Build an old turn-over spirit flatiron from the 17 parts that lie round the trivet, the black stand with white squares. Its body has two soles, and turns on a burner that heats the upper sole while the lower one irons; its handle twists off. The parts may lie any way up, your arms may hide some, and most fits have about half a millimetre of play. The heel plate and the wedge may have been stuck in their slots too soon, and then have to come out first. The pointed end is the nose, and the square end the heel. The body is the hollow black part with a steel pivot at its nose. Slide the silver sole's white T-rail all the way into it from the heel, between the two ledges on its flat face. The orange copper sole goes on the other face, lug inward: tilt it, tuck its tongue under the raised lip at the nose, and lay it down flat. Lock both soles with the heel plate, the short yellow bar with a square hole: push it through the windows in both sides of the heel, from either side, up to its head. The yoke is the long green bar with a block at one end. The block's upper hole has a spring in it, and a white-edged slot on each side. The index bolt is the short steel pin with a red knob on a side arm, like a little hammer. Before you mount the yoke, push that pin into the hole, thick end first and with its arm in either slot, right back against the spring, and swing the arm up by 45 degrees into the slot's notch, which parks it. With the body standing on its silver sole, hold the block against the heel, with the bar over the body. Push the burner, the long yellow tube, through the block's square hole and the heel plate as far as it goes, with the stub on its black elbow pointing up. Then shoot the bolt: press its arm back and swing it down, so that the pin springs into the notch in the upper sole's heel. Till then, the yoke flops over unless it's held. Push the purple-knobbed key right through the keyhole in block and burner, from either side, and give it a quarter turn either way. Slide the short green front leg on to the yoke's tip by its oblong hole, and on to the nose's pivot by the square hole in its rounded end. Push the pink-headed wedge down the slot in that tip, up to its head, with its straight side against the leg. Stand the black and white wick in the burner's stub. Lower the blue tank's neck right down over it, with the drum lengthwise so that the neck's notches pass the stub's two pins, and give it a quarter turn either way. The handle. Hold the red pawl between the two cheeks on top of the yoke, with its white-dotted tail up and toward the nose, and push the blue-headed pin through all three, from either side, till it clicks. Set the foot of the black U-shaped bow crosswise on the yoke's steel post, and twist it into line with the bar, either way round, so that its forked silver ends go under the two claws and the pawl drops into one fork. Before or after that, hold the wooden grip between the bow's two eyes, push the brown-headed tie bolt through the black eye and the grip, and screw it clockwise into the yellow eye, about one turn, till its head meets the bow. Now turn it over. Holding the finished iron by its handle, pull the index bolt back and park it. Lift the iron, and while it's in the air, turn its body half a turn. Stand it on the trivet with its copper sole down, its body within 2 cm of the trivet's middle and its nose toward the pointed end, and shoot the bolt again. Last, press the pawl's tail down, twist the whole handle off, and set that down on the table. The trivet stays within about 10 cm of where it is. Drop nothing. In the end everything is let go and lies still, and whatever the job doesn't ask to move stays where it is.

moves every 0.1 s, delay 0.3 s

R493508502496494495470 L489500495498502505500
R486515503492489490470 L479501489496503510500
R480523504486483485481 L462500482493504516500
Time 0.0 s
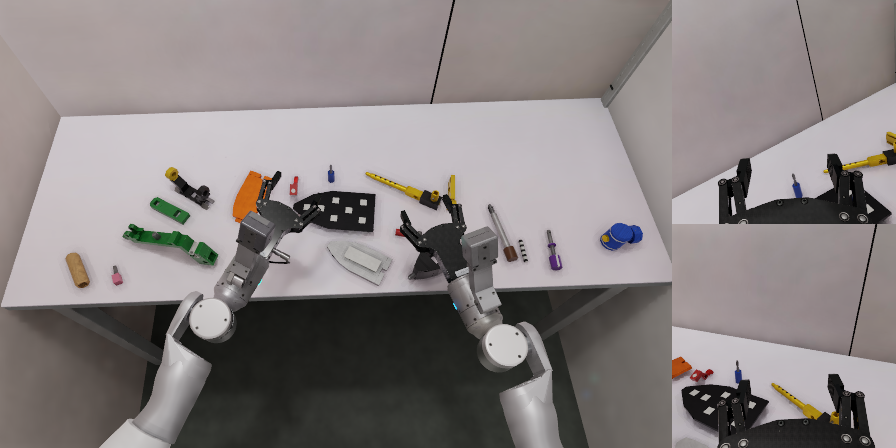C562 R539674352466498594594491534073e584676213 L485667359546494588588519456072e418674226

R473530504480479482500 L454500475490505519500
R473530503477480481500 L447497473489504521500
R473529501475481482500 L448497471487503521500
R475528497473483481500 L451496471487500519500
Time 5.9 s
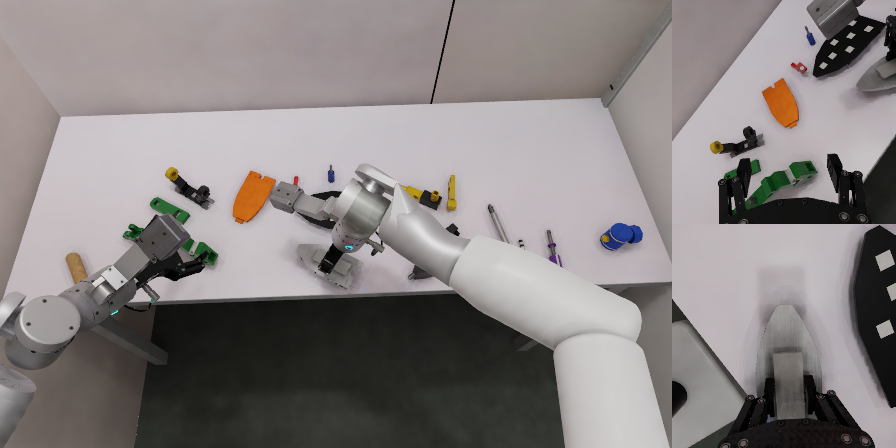C562 R496708340478597512548500588026e568625283 L441668334535557574566541437072e380641214

R499497501
R499497501
R499498501
R499498501
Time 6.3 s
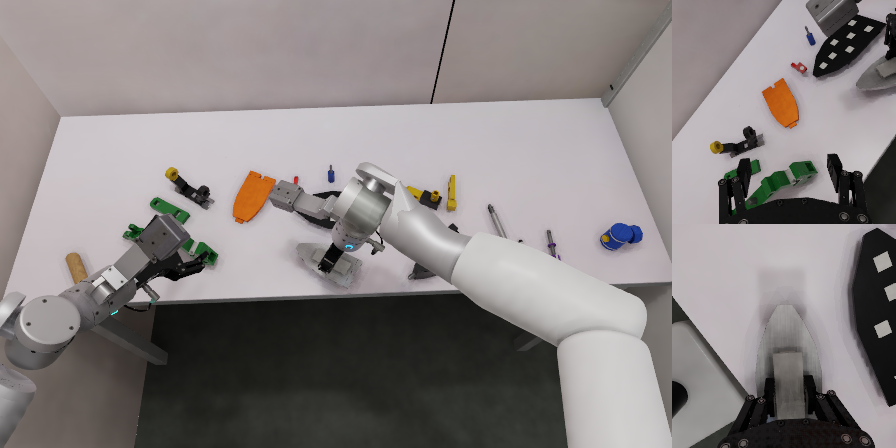C562 R496708340478597512547500588026e569623284 L441668334535557574566541437072e380641214

R499498500
R499497500
R498497500
R499497500
R499497500
R501497502500493503490
R504497503499486506490
R513496506500481503490
R515495506502476500490
R512496505503478497490
R510499503502481495490
R505505502501488497490
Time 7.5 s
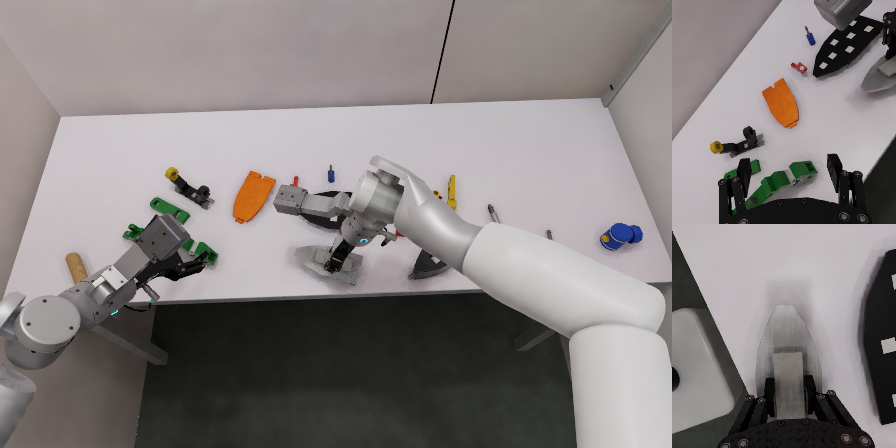C562 R497707341470595505525503597026e569618284 L441668334535557574566541437072e380641214

R503510503501494498490
R501507500
R499502499
hold
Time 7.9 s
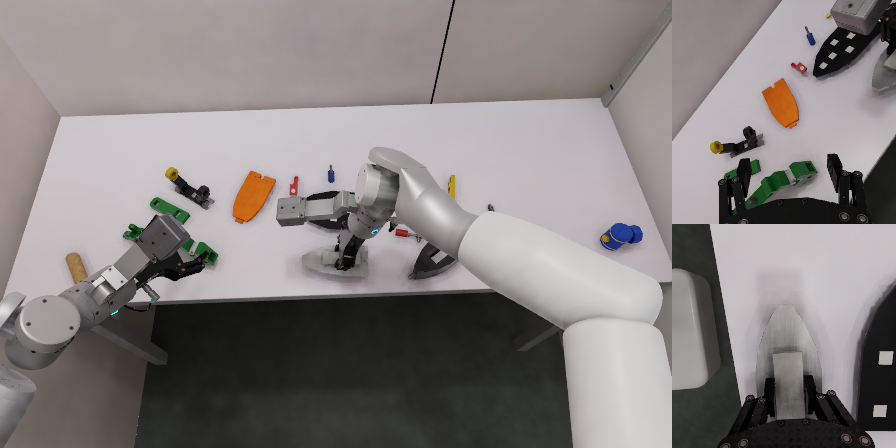C562 R501708342473596500501500600026e566614285 L441668334535557574566541437072e380641214

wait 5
R500504501
R500509501
R500511500
R500511500
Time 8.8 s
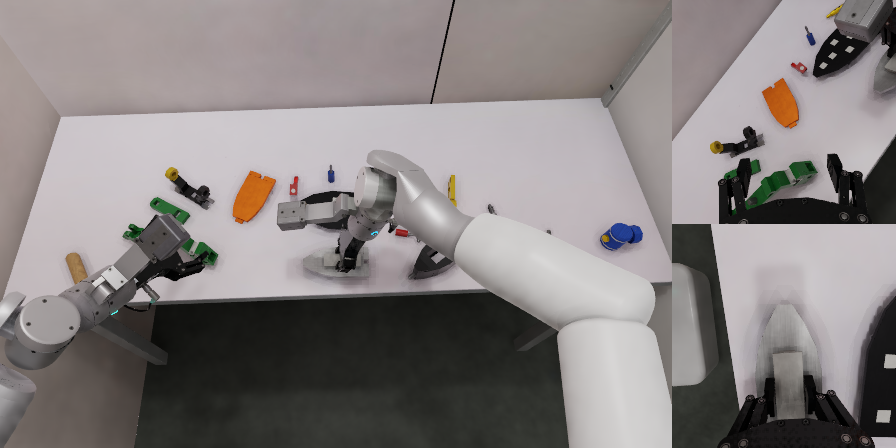C562 R501710342474597500500500600026e565615285 L441668334535557574566541437072e380641214

R500507500
R501503499
hold
hold
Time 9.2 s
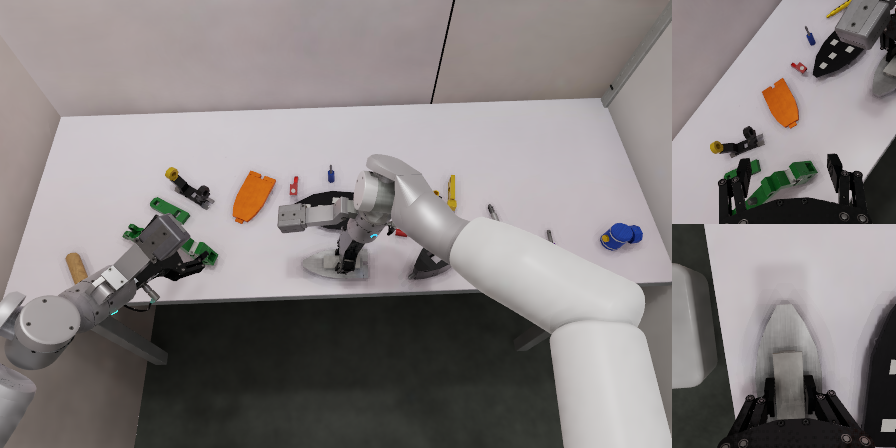C562 R501713342474597500500500600026e564617285 L441668334535557574566541437072e380641214

R501501500500501500514
R501501500500501500511
R500501499500500500509
hold
hold
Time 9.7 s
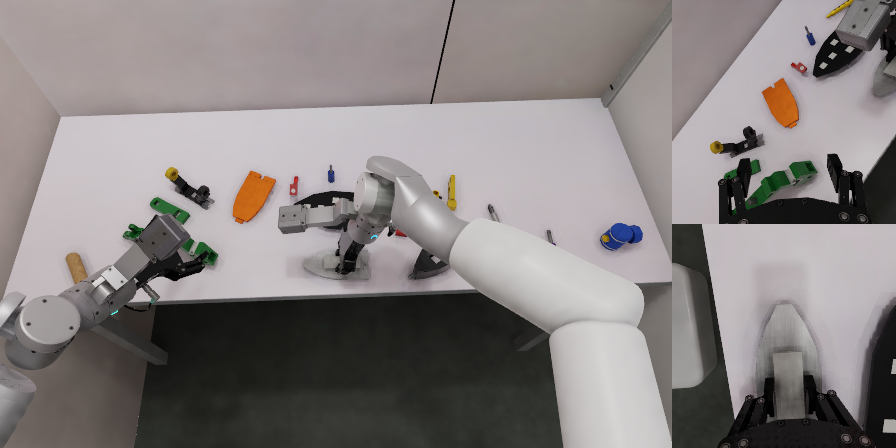C562 R501714342474597500500500600031e564617285 L441668334535557574566541437072e380641214

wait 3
R503487500 L514504501498501494500
R505474500 L528508501497501488500
R511467502501500500500 L545513502494502483500
R516467500502499500500 L557517504492502480500
R533469498505498500500 L564517505491503481500
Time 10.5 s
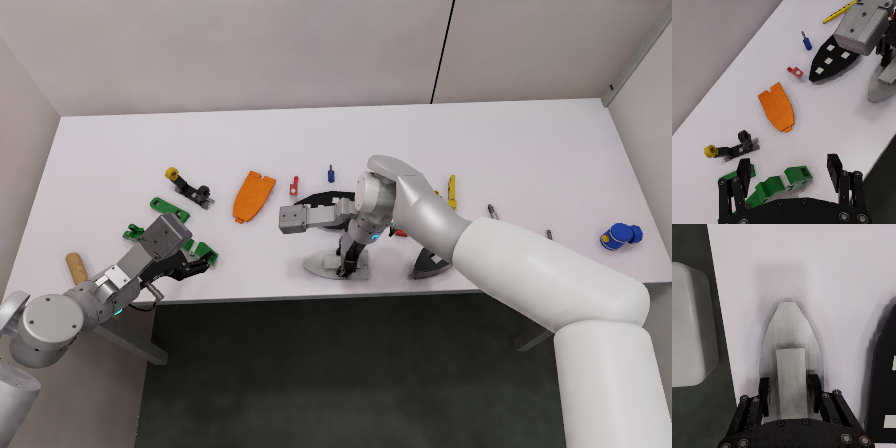C562 R502711341474597500500500600036e566615285 L444669334539556573568537436072e382644215

R545469496508497500500 L565517504490503482500
R555468495510498500500 L565516504490504485500
R556467493512499500500 L565518504490504487500
R557466492513501501500e563489458 L565517504490504490500
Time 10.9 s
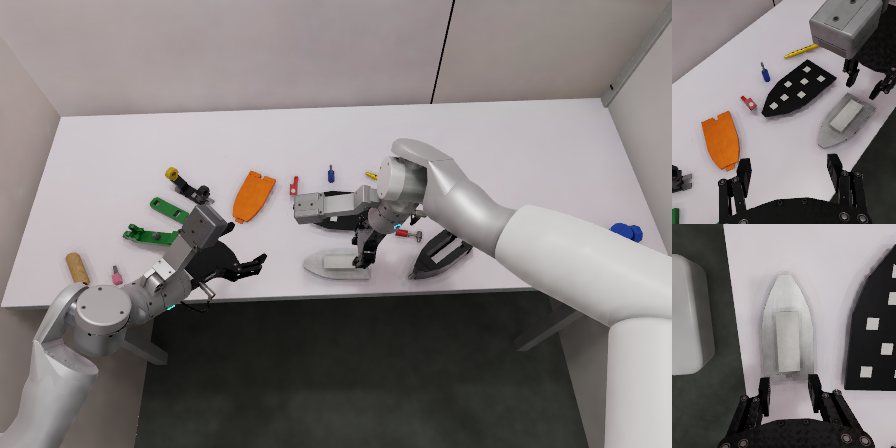C562 R512699341475597504499495600036e579606282 L467676335555552565572510431072e393658223

R556466491514503501500e561495451 L565518502490504493500
R553465491515506503500 L565517502491505496500
R552466491516507503500 L565518502491505498500
R545471493515508503500 L565518503493504501500
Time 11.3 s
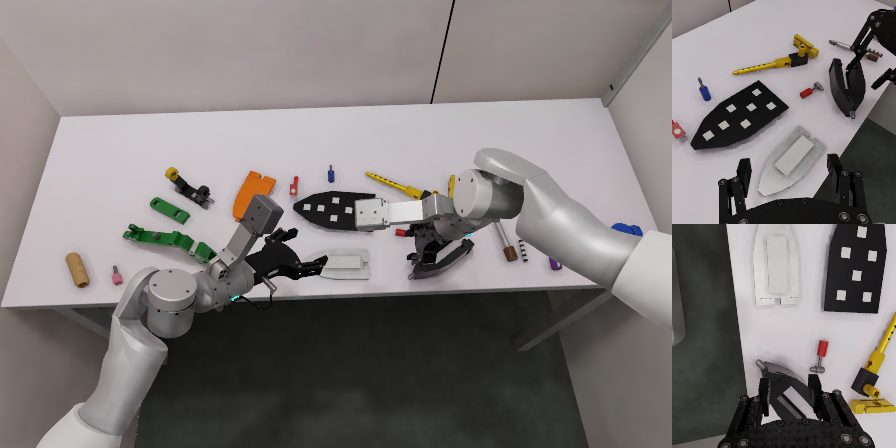C562 R536686338475594522499477597036e603599267 L493683336566551555568488428072e409668233

R538476493512508503500 L565519502494505503500
R527483494509506503500 L563521502496505507500e542493531
R519488496507505502500 L559522504499504510500
R508494498503502501500 L550521503502504512500
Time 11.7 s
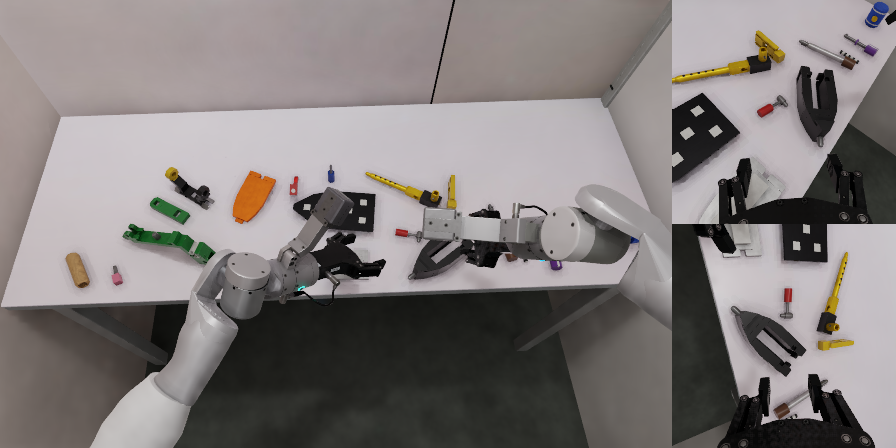C562 R556673335475586544510457590036e621599246 L519691337570556544564479426072e426670244

R502497500 L541521503504504514500
R499498501 L527517504505503512500
L519512503505502510500e513487516
L508507502503501505500e504491511
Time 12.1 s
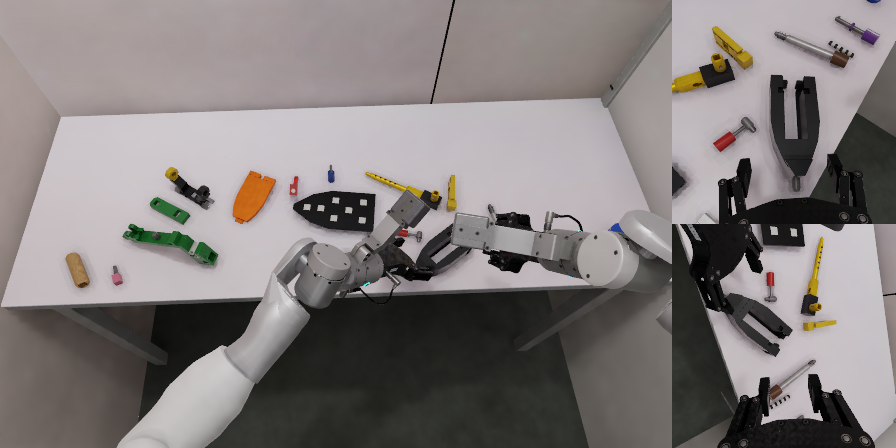C562 R563669334476582552516451585036e625601236 L541700338562566541562489423072e443667255

L503501501
hold
hold
hold
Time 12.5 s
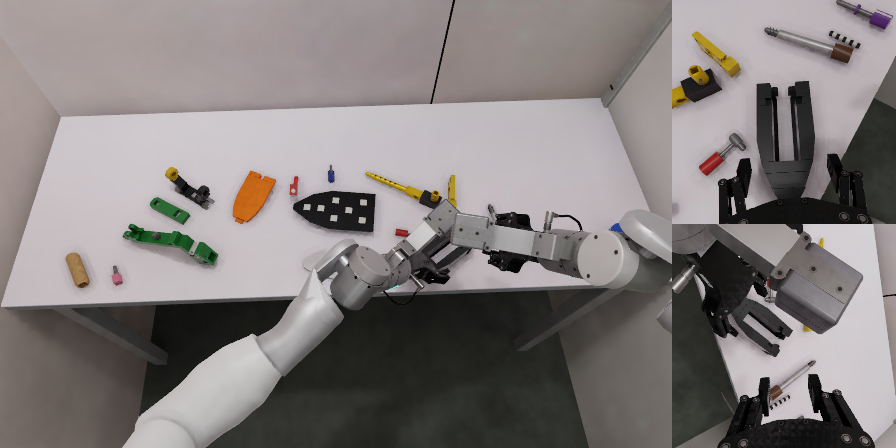C562 R563669334476582552516451585036e625601236 L548704339556570543561500421072e449663260

hold
L505507504
L510513508
L512515509
L512515509
L510513507e510489510
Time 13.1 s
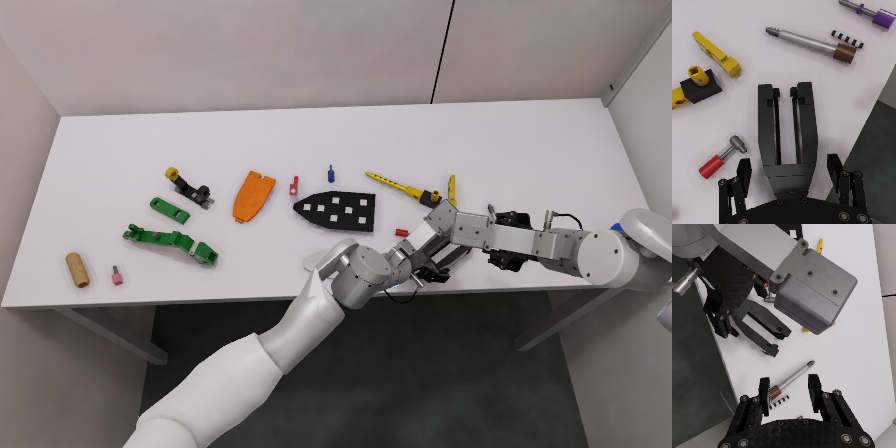C562 R563669334476582552516450585036e625601236 L549706341556570544561500421072e450662260

L508511505e508489510
L503505505501500502460
L502501501500500501460
L501499500500500500460
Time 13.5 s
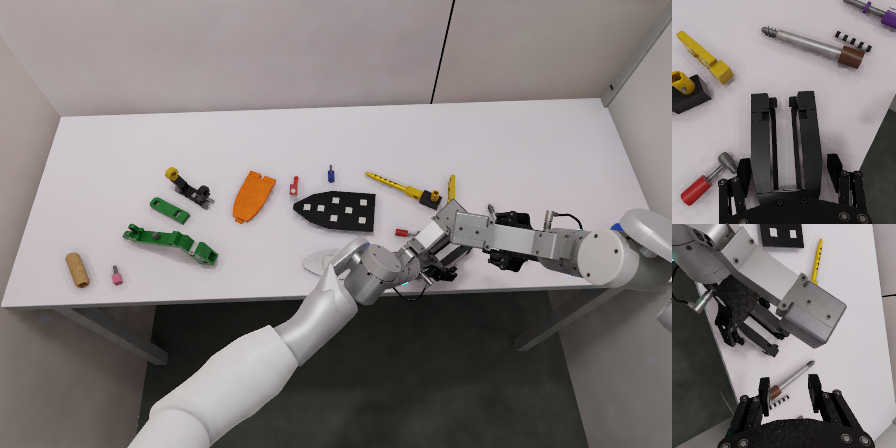C562 R563669334476582552516450585036e625601236 L553712344557570543561500421072e454659263

L501500500500500500460
L501500499499500500460
hold
hold
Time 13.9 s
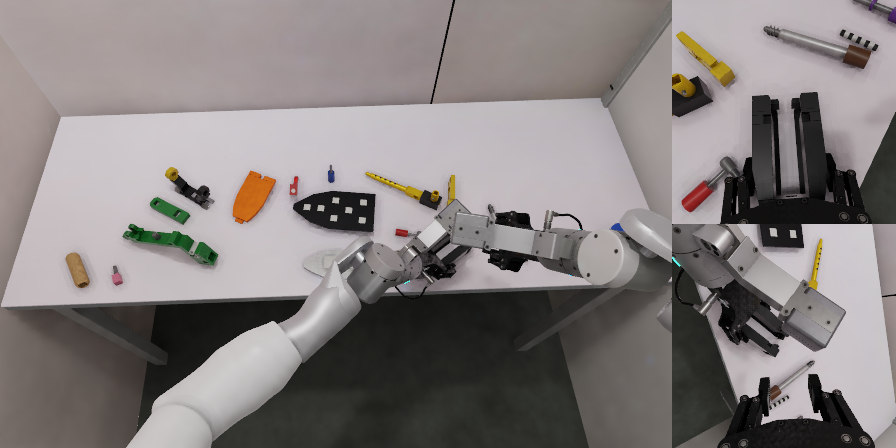C562 R563669334476582552516450585036e625601236 L554713345556571544561501421062e456658264

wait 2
L501490499
L501481500
L501478502
L501480503
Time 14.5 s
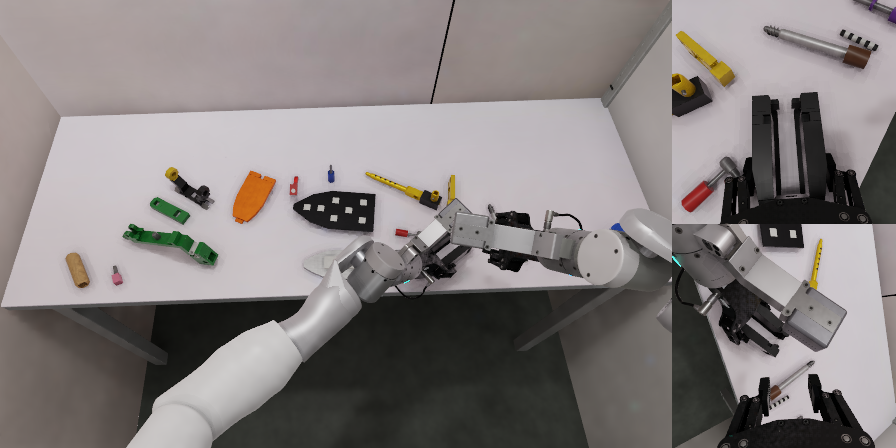C562 R563669334476582552516450585036e625601236 L554713344555571543561500421062e456658264

L501488502
L501493502e496496504
L500497501e496497504
L500497503
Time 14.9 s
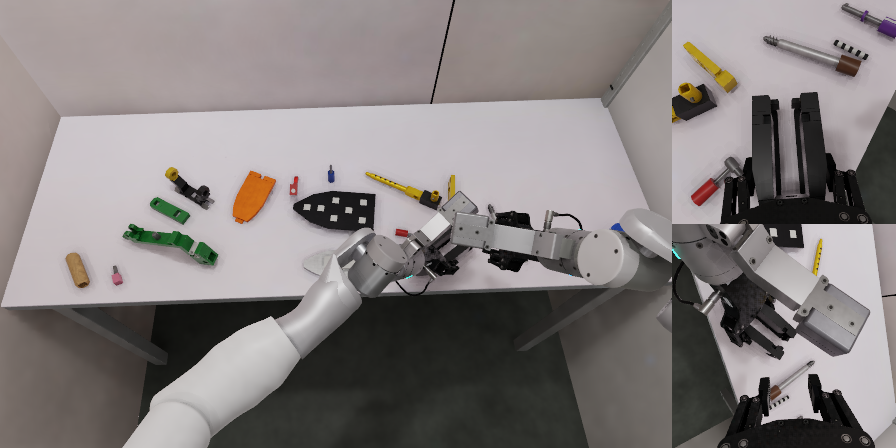C562 R563669334476582552516450585036e625601236 L554707344555572542561500421062e455657265

L501496502
L501497501
L501497501
L501497501
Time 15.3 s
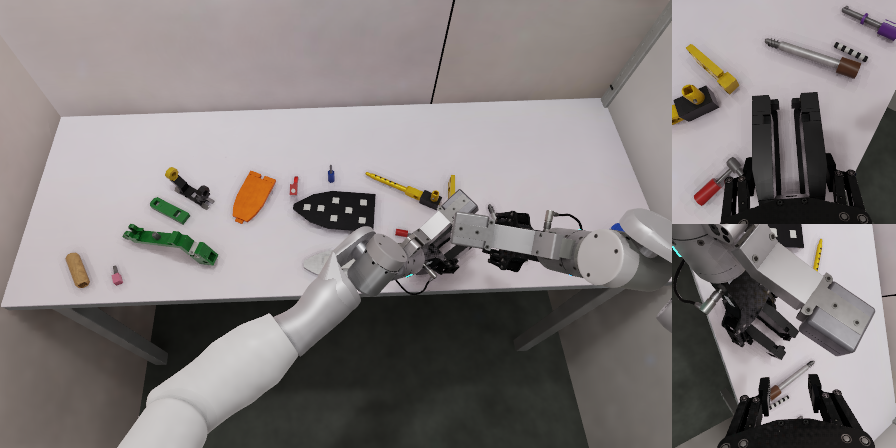C562 R563669334476582552516450585036e625601236 L554706344555572543561500421062e453656266

L501498501
L501498501
L501497501
L501498501
L501498501
L501498501
L501498501
L488493502501505497490
L475489503501510495490
L452488508501513495490
L442487506501517495490
R490509502495497502536 L433490506502516496490
R480519504491494505536 L432492504502514497490
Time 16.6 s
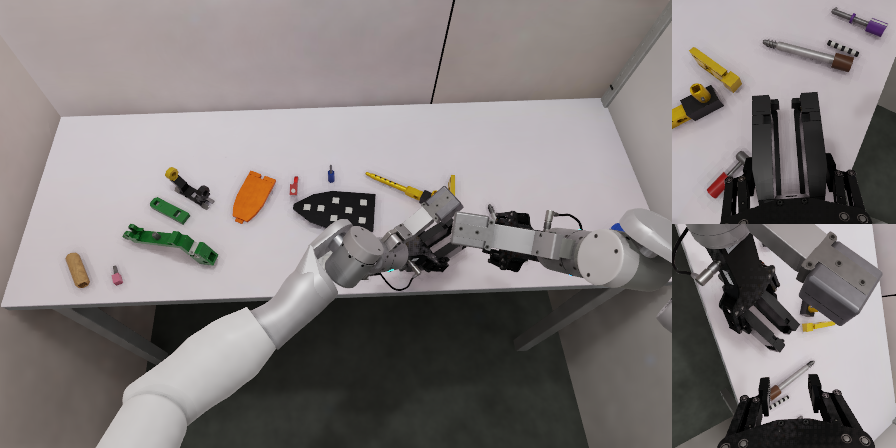C562 R563669334476582552516450585036e625601237 L547703344564568536552496415062e444654268

R468532507486491508523 L433496500501513499490
R459541507482489510506 L433498500501512500490
R456546509482490511500 L432501498502512501490
R456547509482492512500 L432503497502511502490
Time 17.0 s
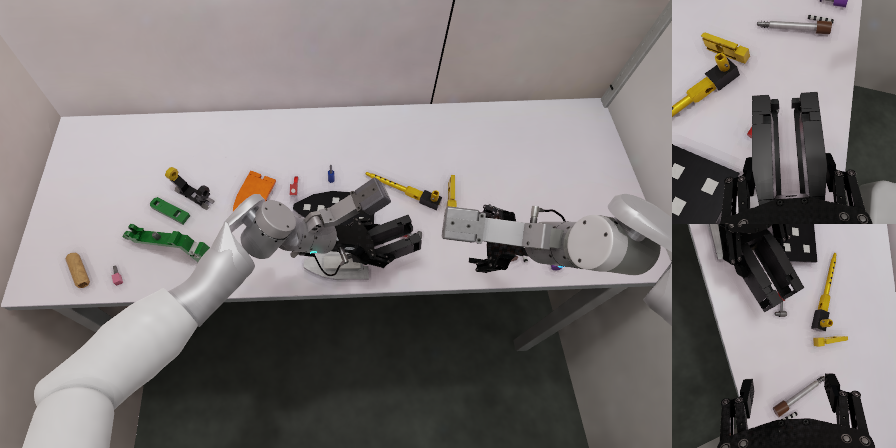C562 R556673335468584543512459590069e622601243 L522699344575563520530494405062e422647269

R456546508484494513500 L438505495501510504490
R457544508487495513500e461540535 L444507495502509506490
R464539506490496511500e465540525 L456510495502508506490
R468533505492498510500 L464514496502507506490
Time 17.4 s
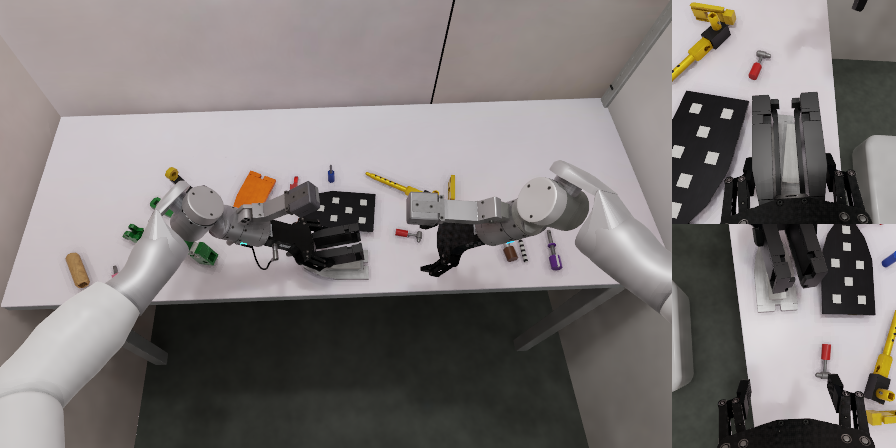C562 R536690339447584515504485599072e609607263 L495700342577564506511496401062e410641267

R478523504495500507500 L480516498501504504490
R486517502497501505500 L491516500
R494509501 L499510499
R498504499 L500505499
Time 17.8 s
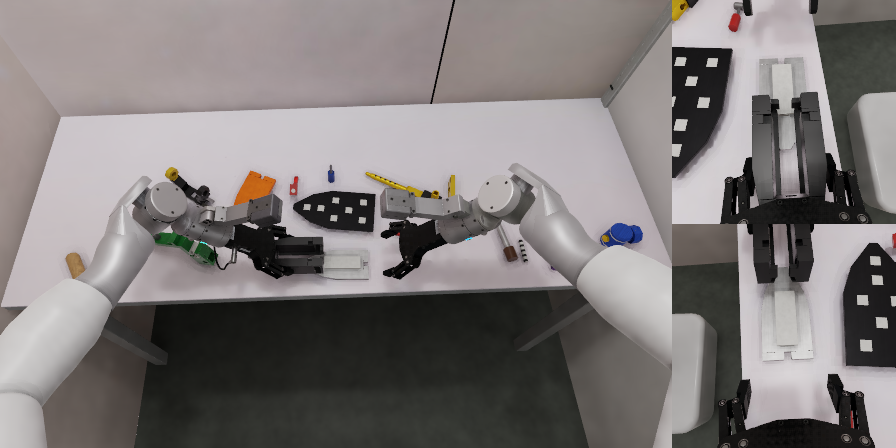C562 R522704341434575501499498600072e596620273 L479705340572570500500500400062e406638267

hold
hold
hold
R494507499
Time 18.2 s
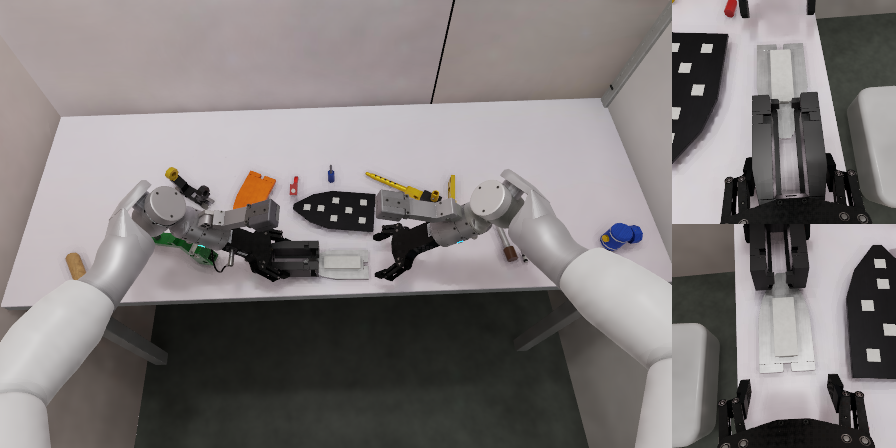C562 R519707342432573500500500600072e592624275 L477708340571570499499500400062e407639267

R488514499
R485517499
R487517500
R489514500
R491512499
R496508499500500500460
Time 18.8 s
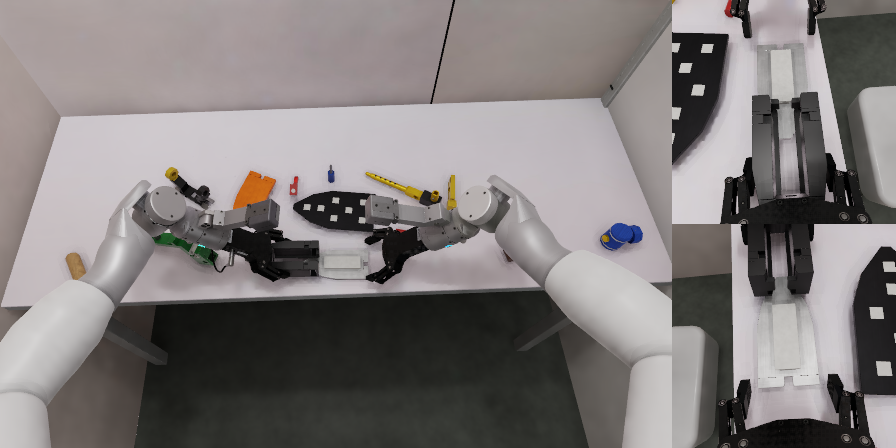C562 R514712342431573500500500600072e589626276 L477708340571570499499500400062e407639267

R500504499500500500460
R502502500500500500460
R502502500500500499460
R502502500500500499460
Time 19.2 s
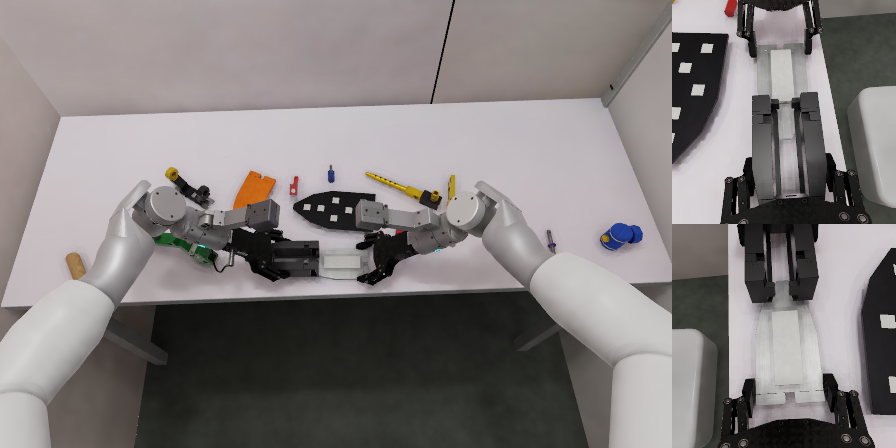C562 R511715342431572500500500600063e586629277 L477708340571570499499500400062e407639267

R502502500
R501502500
R501502500
R501502500
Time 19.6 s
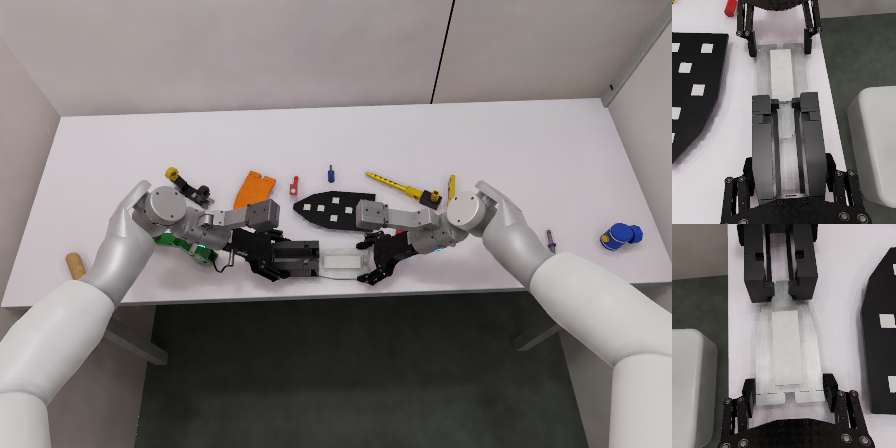C562 R511715342431572500500500600063e586629277 L477708340571570499499500400062e407639267

R502502499
R502502499
R502502499
R502502500
R502502500
R502502499
R501502499
R501502500
R502502500
R502502499 L501505501501500501490
R502502499 L503510502502500502490
R501502499 L503508500
R501502499 L501503498
R502502499
R502502500
R501502500 L504500500
